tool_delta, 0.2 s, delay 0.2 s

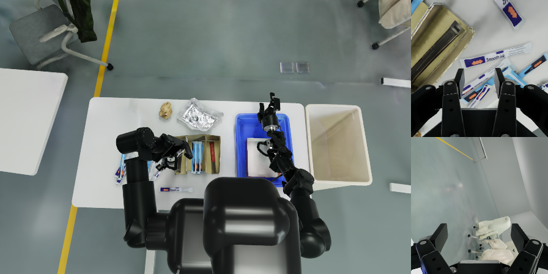R 295 1142 551, -2 14 99, 35 -92 14, 87. L -176 1229 247, -22 97 -6, -70 -20 -69, 43. Camera 1351, 0 95 30, 100 0 0

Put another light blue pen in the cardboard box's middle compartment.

L449569533494482433499
